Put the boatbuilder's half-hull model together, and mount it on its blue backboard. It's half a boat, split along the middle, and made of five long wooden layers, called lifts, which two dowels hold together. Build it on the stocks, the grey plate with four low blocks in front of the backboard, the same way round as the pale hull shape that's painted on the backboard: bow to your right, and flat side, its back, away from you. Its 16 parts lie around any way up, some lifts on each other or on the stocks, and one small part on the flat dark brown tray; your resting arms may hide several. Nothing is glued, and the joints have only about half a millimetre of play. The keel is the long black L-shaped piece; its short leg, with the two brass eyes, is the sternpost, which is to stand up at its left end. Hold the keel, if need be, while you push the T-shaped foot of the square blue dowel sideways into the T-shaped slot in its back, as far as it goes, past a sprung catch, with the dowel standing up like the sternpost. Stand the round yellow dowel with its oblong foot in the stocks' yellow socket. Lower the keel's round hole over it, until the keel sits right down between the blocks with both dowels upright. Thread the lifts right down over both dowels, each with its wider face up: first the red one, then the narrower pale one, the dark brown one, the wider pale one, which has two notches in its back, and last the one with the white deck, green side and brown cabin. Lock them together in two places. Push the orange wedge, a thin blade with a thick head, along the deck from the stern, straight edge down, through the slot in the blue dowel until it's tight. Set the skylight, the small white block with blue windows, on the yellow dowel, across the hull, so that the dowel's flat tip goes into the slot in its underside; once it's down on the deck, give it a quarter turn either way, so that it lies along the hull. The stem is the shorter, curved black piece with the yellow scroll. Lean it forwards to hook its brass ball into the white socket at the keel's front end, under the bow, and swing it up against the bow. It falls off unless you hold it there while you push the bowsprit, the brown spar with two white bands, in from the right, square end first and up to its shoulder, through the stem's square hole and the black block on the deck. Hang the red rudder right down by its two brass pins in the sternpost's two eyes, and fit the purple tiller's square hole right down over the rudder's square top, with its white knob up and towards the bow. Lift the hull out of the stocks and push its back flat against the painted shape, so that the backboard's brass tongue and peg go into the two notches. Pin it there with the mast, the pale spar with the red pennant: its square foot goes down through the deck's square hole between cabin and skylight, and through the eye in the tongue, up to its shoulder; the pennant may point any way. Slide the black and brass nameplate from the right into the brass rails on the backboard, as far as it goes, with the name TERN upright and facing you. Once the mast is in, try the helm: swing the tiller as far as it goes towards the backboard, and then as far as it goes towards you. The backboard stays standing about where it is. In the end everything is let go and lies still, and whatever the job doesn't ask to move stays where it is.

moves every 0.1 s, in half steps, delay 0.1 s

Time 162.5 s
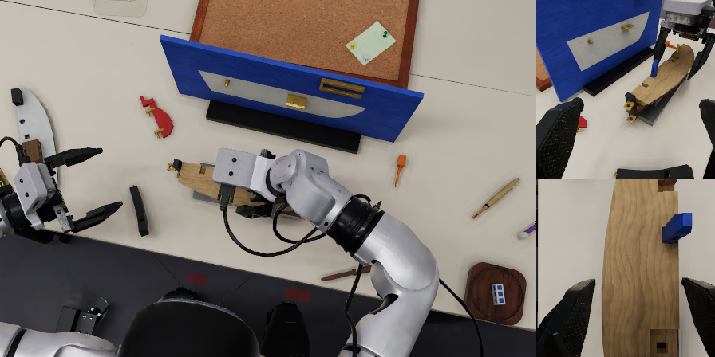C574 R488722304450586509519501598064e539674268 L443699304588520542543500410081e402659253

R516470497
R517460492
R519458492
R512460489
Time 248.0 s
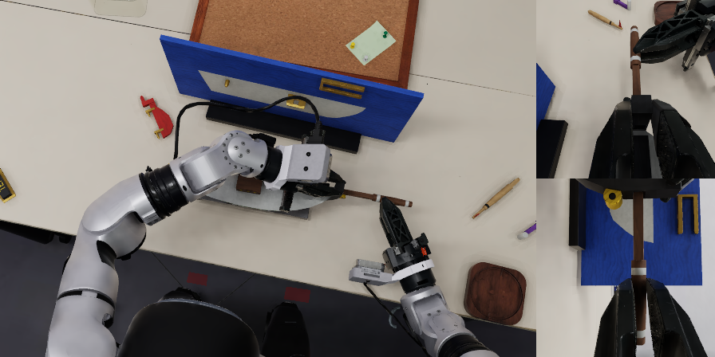C574 R542716300466502594500400502010e562676230 L526710302586548484480503402012e448685285

R500500500500500500491
hold
hold
hold
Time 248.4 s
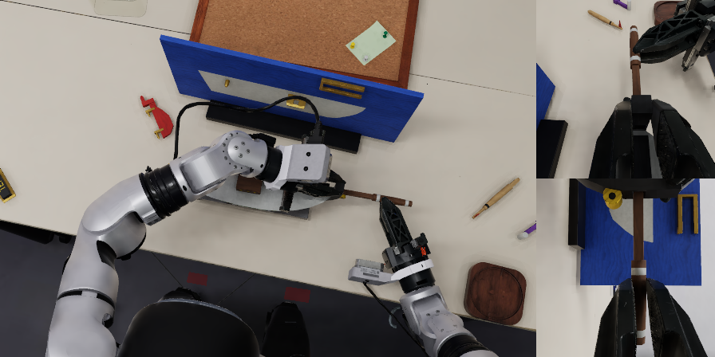C574 R542716300466502594499400502010e562676230 L526710302586548484480503402012e448685285

hold
hold
R500500498498502502491
hold
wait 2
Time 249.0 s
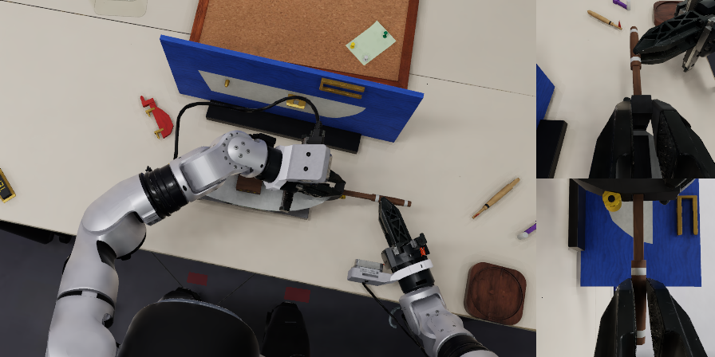C574 R542715300466502594500400502010e562675230 L526710302586548484480503402012e448685285

hold
hold
hold
hold
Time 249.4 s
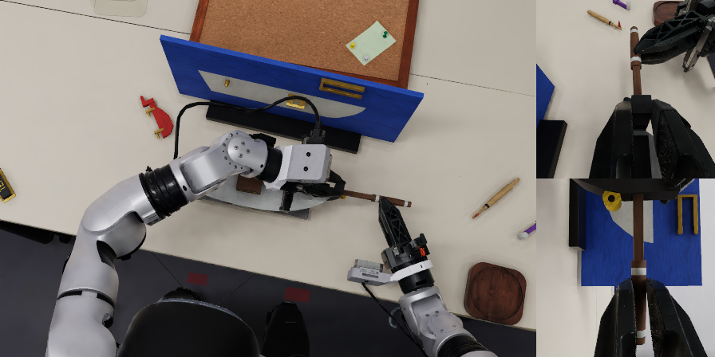C574 R542716300467502594500400503010e562675230 L526710302586548484480503402012e448685285

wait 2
R496500501
R492500502
R490500502
R488500503
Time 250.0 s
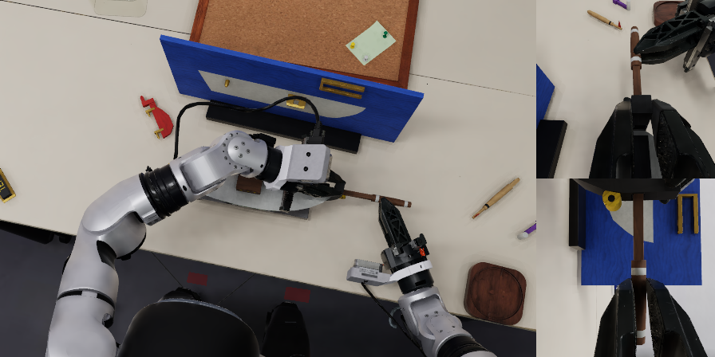C574 R542716300467503594500400503010e562675230 L526710302586548484480503402012e448685285

R488500503
R486500503
R486500503
R486500503
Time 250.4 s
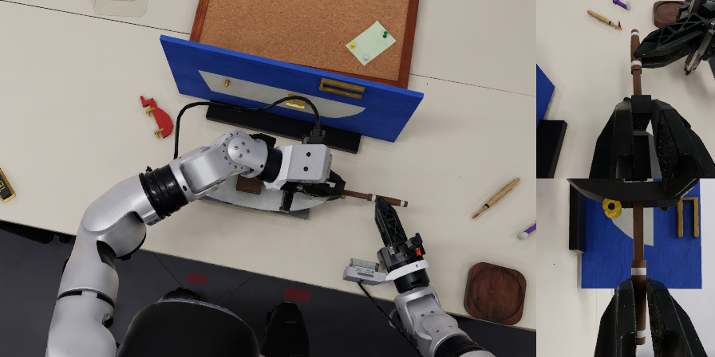C574 R540716300467503594500400503010e562676230 L526710302586548484480503402012e448685285

R486500503
R486498503
R486498503
R486498503
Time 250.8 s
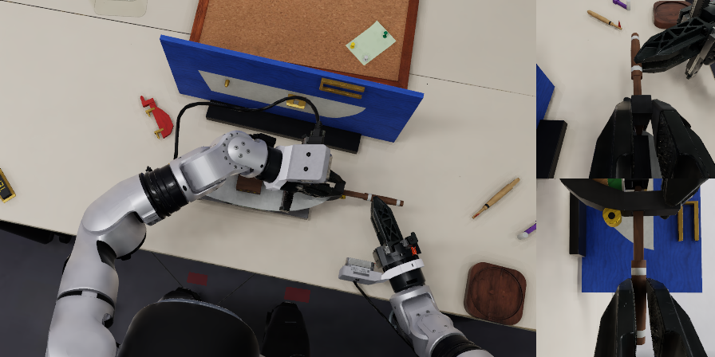C574 R539716300467503594500400503010e562676230 L526710302586548484480503402012e448685285

R486498503
R484498503
R484498503
R484498503
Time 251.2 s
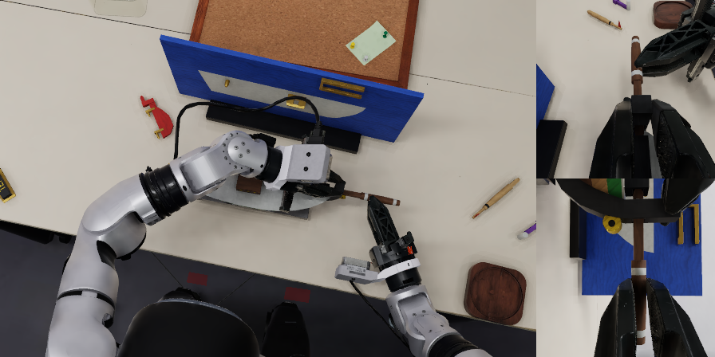C574 R538716301468503595500400503010e562676230 L526710302586548484480503402012e448685285

R486498503
R484498503
R482498504
R480498504
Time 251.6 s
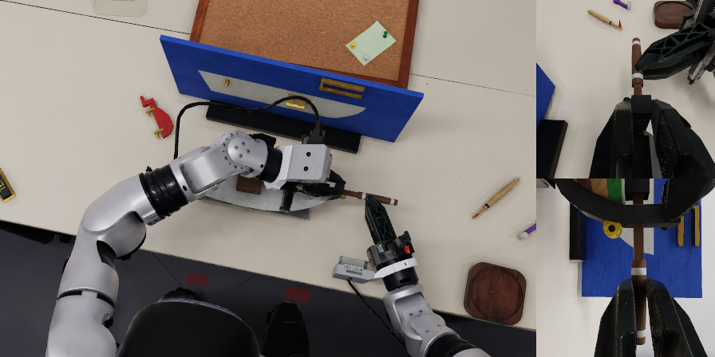C574 R537716301468503595500400503010e561677231 L526710302586548484480503402012e448685285

R480498504
R500500500500500500491
R500500500
hold
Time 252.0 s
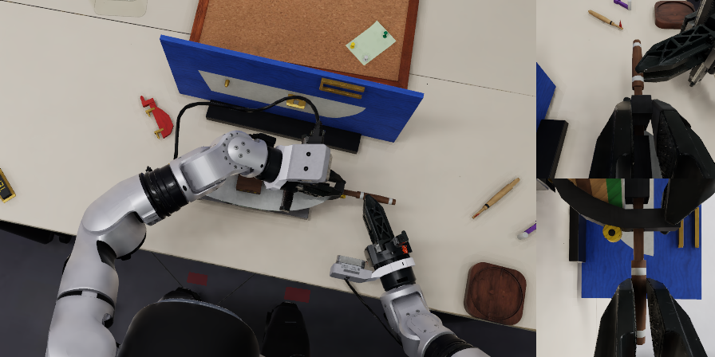C574 R536716301469503595499400503010e561677231 L526710302586548484481503402012e448685285

hold
hold
L498500498500502500514
L500500498500502500513
L500498500500500498510
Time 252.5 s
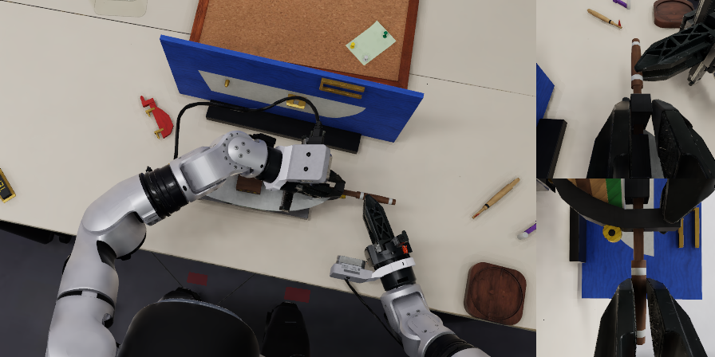C574 R536716301469503595500400503010e561677231 L526711302585549483480501402019e448685285

L504488507503498495500
L505488505503498495500
L503490505
L503490503
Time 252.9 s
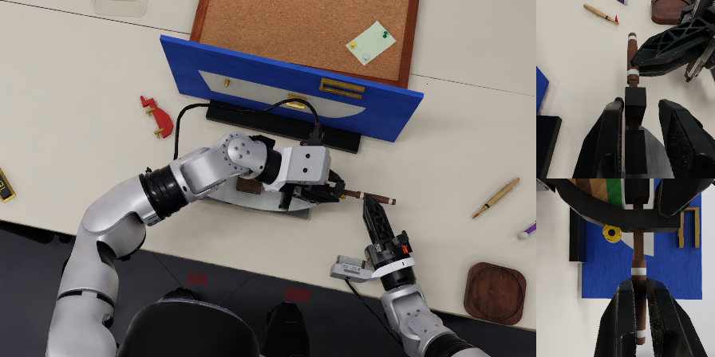C574 R536716301469503595500400503010e561677231 L526711302585549483480501402024e448685285

L502494500
L500496500
hold
hold
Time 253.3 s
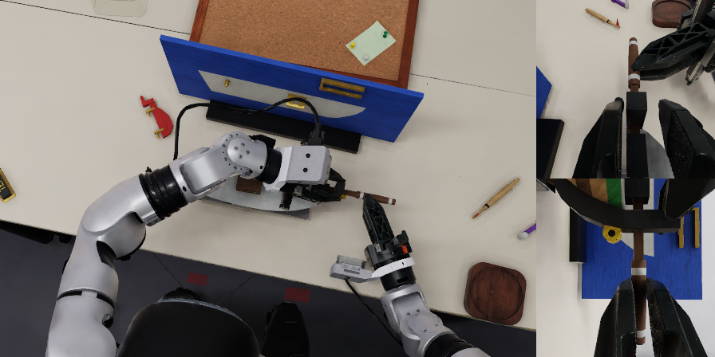C574 R536716301469503595500400503010e561677231 L526710302586548483480502402024e448685285

hold
R502500502502498500491
R506500501506498499491
R506500501
hold
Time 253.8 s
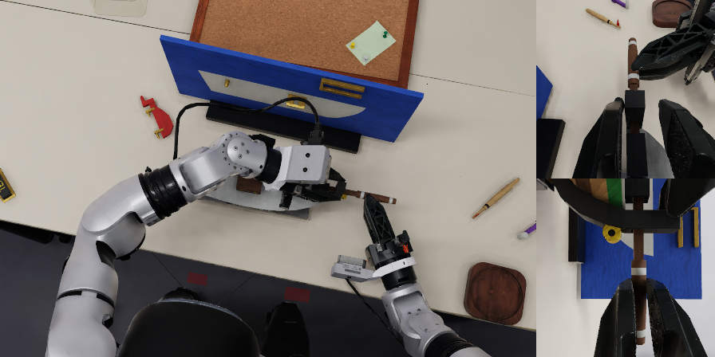C574 R537716301468502595500400502010e561677231 L526710302586548483480502402024e448685285

hold
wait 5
R498500498
R494500501
R492500502
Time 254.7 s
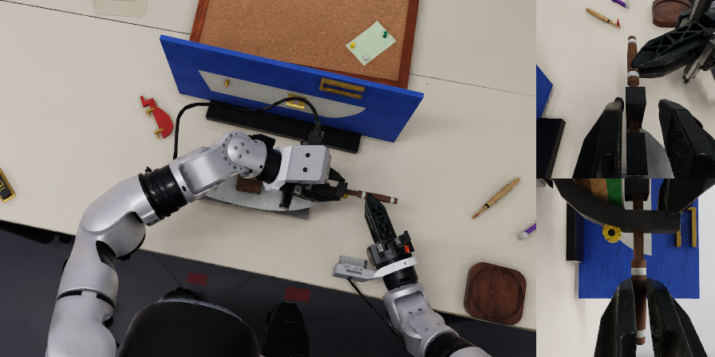C574 R537715301468501595499400501010e561678231 L526710302586549483480502402024e448685285

R490500502
R490500500
R490500502
R488500503
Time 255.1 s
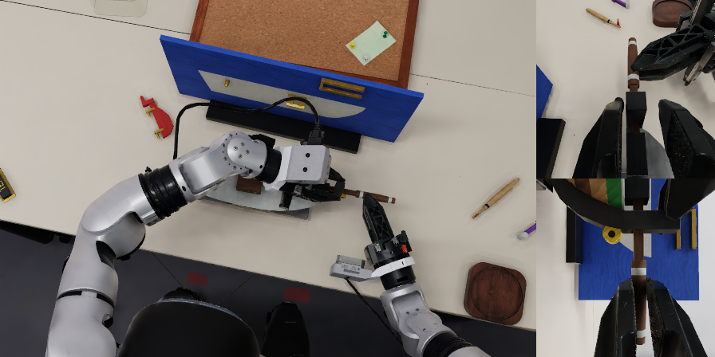C574 R536715302468501595499400501010e561678231 L526710302586549483480502402024e448685285

R486502503
R486500503
R486500503
R488500501
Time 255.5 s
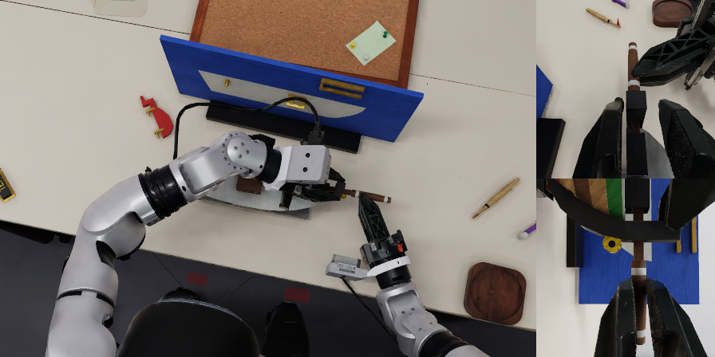C574 R534716302468501595499400501010e561679231 L526710302586549484480502402024e448685285

R486500501
R486500501
R486502503498498502491
R486502503
